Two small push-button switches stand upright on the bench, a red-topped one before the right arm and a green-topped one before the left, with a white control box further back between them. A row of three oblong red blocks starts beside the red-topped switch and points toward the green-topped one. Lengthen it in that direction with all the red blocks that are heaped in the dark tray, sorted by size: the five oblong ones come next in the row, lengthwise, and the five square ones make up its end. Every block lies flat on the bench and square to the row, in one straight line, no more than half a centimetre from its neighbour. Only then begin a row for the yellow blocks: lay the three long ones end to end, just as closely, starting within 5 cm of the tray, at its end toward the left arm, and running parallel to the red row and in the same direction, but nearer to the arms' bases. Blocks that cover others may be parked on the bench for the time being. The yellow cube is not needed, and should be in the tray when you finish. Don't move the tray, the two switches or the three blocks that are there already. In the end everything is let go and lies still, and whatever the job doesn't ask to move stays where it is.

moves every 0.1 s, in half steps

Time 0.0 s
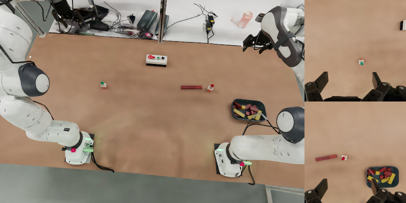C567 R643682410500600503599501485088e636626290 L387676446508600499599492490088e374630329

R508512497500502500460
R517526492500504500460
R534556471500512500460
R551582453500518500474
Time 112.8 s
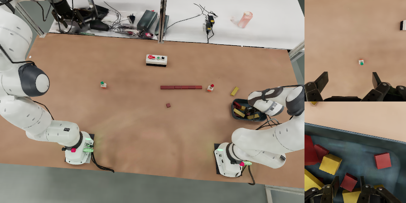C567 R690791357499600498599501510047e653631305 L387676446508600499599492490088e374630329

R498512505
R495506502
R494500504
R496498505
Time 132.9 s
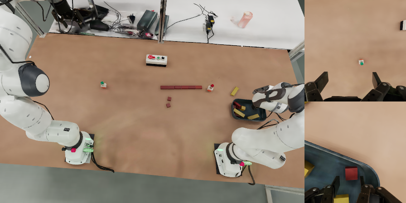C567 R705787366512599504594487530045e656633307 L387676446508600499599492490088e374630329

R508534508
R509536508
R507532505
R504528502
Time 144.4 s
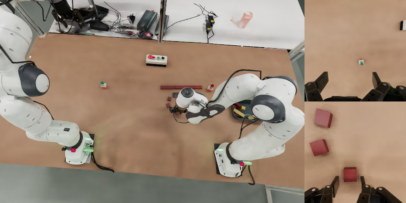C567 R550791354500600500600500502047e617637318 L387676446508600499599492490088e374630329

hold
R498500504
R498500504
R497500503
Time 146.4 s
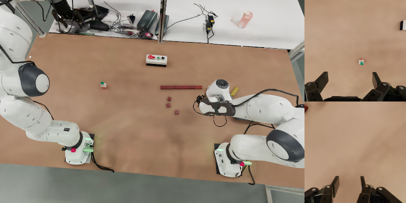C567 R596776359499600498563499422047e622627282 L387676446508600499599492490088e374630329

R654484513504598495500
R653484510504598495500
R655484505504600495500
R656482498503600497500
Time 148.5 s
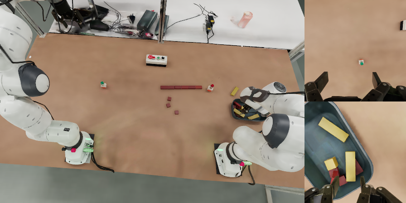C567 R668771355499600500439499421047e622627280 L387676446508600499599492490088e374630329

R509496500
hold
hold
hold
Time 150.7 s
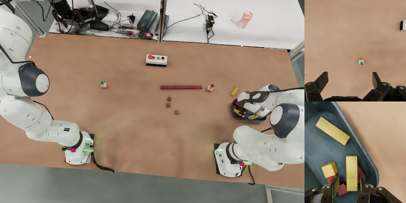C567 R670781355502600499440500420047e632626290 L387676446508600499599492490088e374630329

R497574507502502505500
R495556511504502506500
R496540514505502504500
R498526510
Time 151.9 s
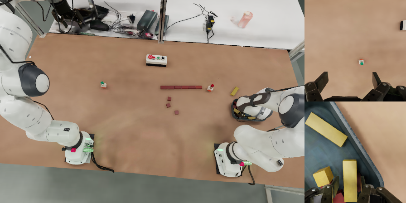C567 R670788355501600499439500421047e641627297 L387676446508600499599492490088e374630329

R497510501
R496510500
R496506498
hold
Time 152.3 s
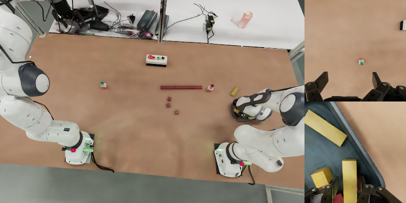C567 R670789355500600500439500421047e643628299 L387676446508600499599492490088e374630329

hold
hold
hold
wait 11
R500496500500500500460
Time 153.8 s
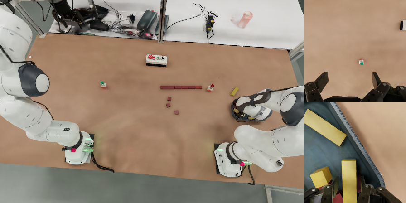C567 R670789355500600500439500421047e643628299 L387676446508600499599492490088e374630329

R500496500500500500460
R500496500500498500460
R500496500498498499469
R500498500498500499472
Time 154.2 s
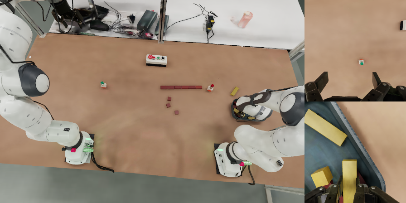C567 R670789355500600501439500421028e643628299 L387676446508600499599492490088e374630329

R500498500498500499472
R499500497498500499472
hold
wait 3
R508486492
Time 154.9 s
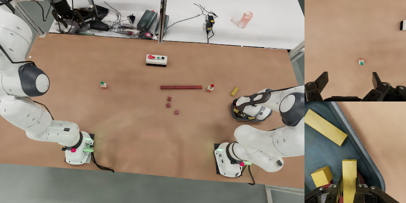C567 R670789355500600500439500421028e642628298 L387676446508600499599492490088e374630329

R515470487
R525438487
R534410491
R538400508503488499490
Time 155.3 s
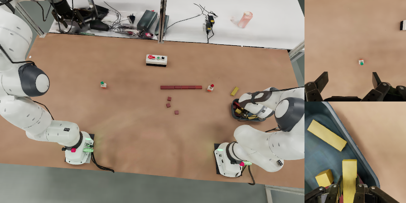C567 R673782352500600497439498421028e635626292 L387676446508600499599492490088e374630329

R540400524505476498490
R536424562506456501490
R534450596507440505490
R533478615503424508490
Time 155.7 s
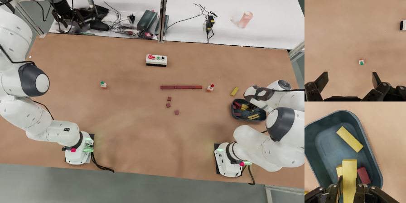C567 R678769359504600499457501410028e627626285 L387676446508600499599492490088e374630329

R535498625500414509490
R534520626498410510490
R534534626497408512490
R533546624496406514490
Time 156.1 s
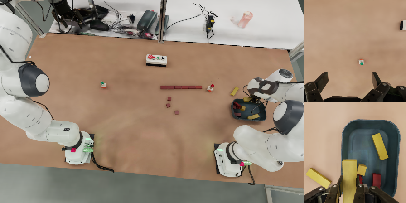C567 R683765374506600500501500400028e635626292 L387676446508600499599492490088e374630329

R533550624496406514490
R533558624496406514490
R533566624497406512490
R529586613497414512490
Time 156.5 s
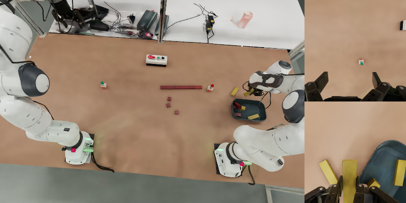C567 R687768390505600500547498412028e648630302 L387676446508600499599492490088e374630329

R526604599497424512490
R520622570497436512490
R514634548498444510490
R510628533500460509490
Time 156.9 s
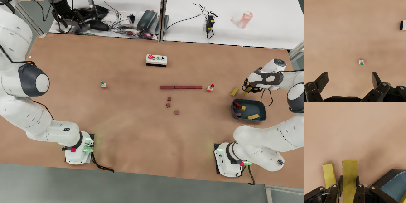C567 R689779397503600498572496431028e659636312 L387676446508600499599492490088e374630329

R507616525503474508490
R504592521503486508490
R505572519504492506490
R504552515504494506490
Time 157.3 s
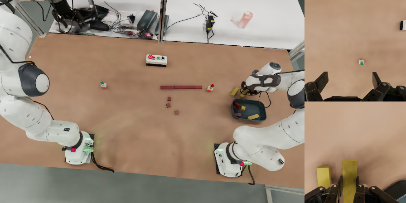C567 R689787398502600498576497436028e664640317 L387676446508600499599492490088e374630329

R502540510504496506490
R503536508504496506490
R503536508504496506490
R503536508504496506490
R503536508504496506490
R503536508504496506490
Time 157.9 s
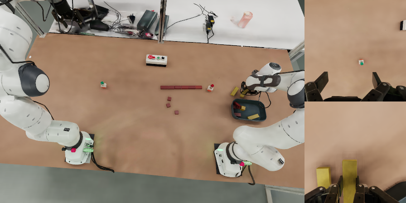C567 R689788398502600499577497436028e665641318 L387676446508600499599492490088e374630329

R501536507504498506490
R499532506
R499522506
R499508506
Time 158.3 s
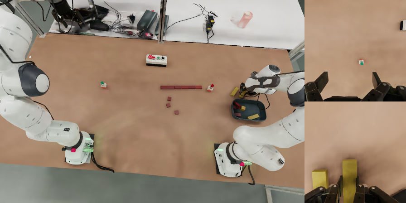C567 R689793399500600500578500437028e668643320 L387676446508600499599492490088e374630329

R499498506
R501492503
R498492499
R497494497
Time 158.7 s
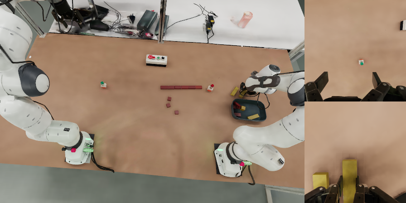C567 R690793400500600500578500437028e668644321 L387676446508600499599492490088e374630329

R495494496
R495494496
R496494494
R496494494
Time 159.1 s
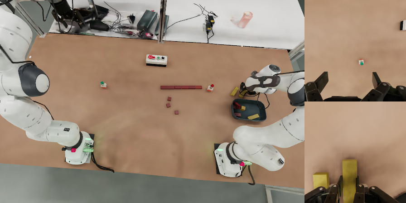C567 R690793400500600501577501437028e668644321 L387676446508600499599492490088e374630329

R496494494
R498494495
R499494493
R501494494
R501496494
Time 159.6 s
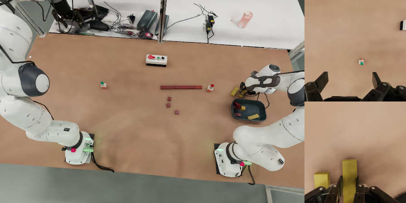C567 R689793400499600501577501437028e668644320 L387676446508600499599492490088e374630329

R501496494
R498496495
R498498495
R498500495
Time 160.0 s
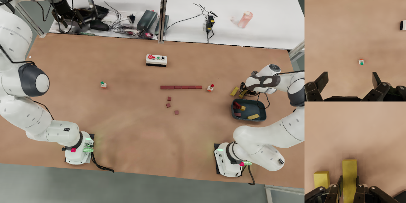C567 R689792399500600500578500437028e668643320 L387676446508600499599492490088e374630329

R497500497
hold
hold
hold
hold
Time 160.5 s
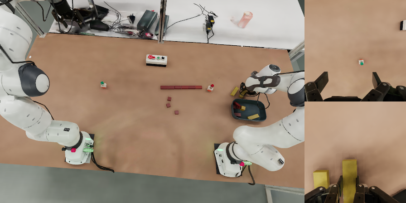C567 R689792399500600500578500437028e668643320 L387676446508600499599492490088e374630329

R501500503500500500520
R501500503500500500520
R501500503500500500520
R501500503500500500515
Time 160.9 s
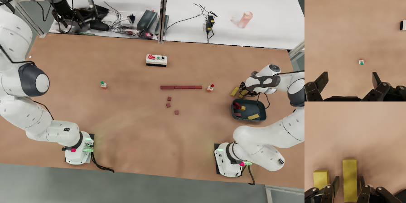C567 R689792399500600500578500437047e668643320 L387676446508600499599492490088e374630329

hold
hold
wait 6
R499486497
R499472493
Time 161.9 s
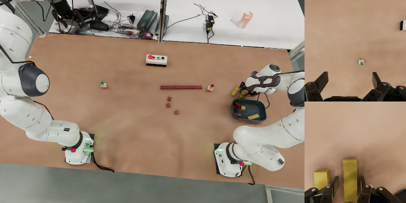C567 R689792399499600500577500437048e667642319 L387676446508600499599492490088e374630329

R500438491
R500410489
R500402485499502497500
R499404482499504497500
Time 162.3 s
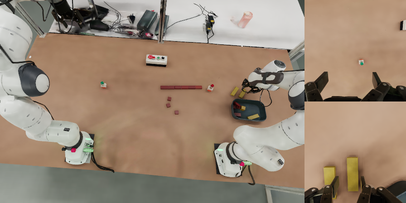C567 R689781400499600500577501436048e663638315 L387676446508600499599492490088e374630329

R489426465499524497500
R482448451499542497500
R477472438499564497500
R473486431497580497500
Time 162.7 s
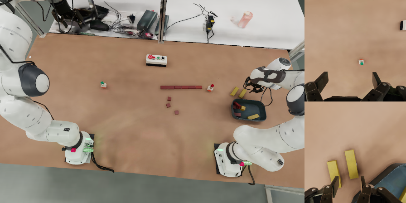C567 R687772396499600500562501422048e655633308 L387676446508600499599492490088e374630329

R470492430499588497500
R470494434499592497500
R471494437502594496500
R475496439502594495500
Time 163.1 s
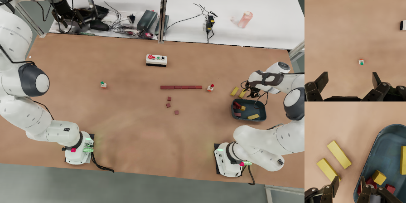C567 R682772386497600498522499402048e649630303 L387676446508600499599492490088e374630329

R475498437503594493500
R475500437503594493500
R473500431503590493500
R470500428503586493500
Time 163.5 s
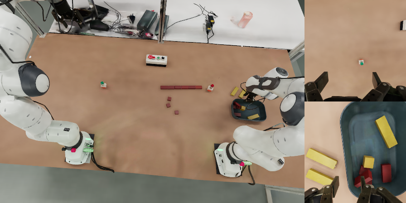C567 R677773377497600498476497403048e643628298 L387676446508600499599492490088e374630329

R473500431503560493500
R476498439505536493500
R483496455505518493500
R489496471505510493500
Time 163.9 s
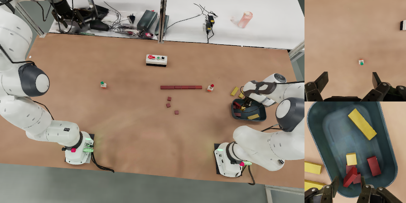C567 R673774368498600498458497409048e637626293 L387676446508600499599492490088e374630329

R496494485505508493500
R500494496504506495500
R501494503504506495500
R502494505504504495500
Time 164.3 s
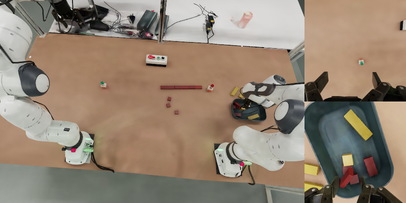C567 R672774366498600498457497410048e635626292 L387676446508600499599492490088e374630329

R502494505504504495500
R502494505504504495500
R501494503504504495500
R503496499
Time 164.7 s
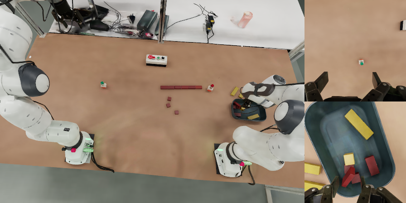C567 R672773367499600499456499410048e635626291 L387676446508600499599492490088e374630329

R503498497
hold
hold
hold
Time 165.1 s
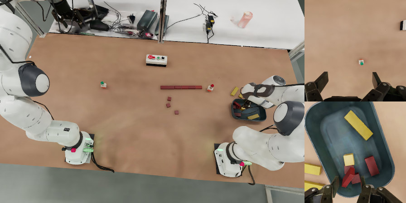C567 R673773367500600500455500411048e634626290 L387676446508600499599492490088e374630329

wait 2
R501500503e506500501
Re512500499
Re520500494
Re527500492
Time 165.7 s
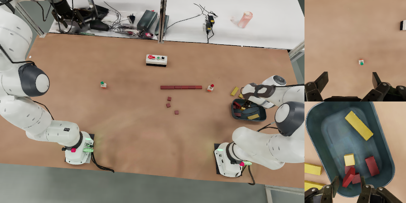C567 R673772367501600500455501411048e635626290 L387676446508600499599492490088e374630329

R499504502e530500496
R498508499e526500500
R498510499e518500504
R501510498
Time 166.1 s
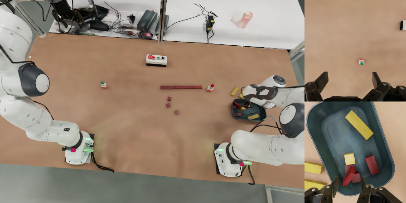C567 R672772367500600501455501410048e638626288 L387676446508600499599492490088e374630329

R503510499
R504508500
R504506502
R503504503
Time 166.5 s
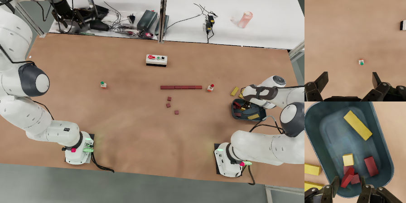C567 R673773366500600500455500410048e639626288 L387676446508600499599492490088e374630329

R502500505
R502498505
R502498505
R502498505
R502498505
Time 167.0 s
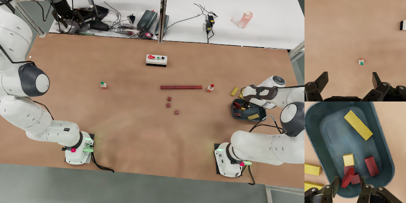C567 R673773367500600500455500410048e639626289 L387676446508600499599492490088e374630329

R501498503
hold
hold
hold
hold
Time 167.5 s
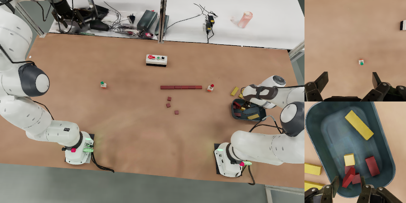C567 R673773367500600500455500410048e639626289 L387676446508600499599492490088e374630329

R495500502501506498482
R489502506503512497482
R489502506503512497482
R483504508507516494500
